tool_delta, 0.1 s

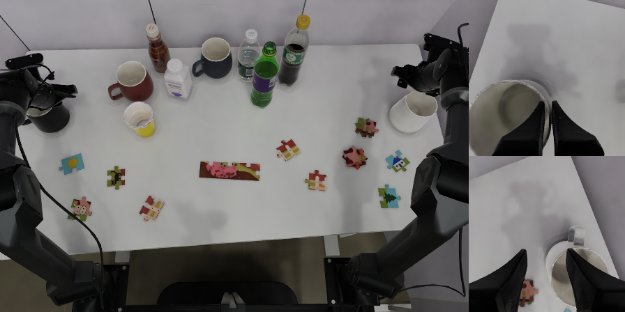R 465 729 474, 13 90 41, 94 1 -33, 45. L -448 772 442, -13 91 39, 95 1 31, 8. Camera 848, 2 94 35, 100 -2 0

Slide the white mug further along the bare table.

R489504491501500501501 L504499503500503500492
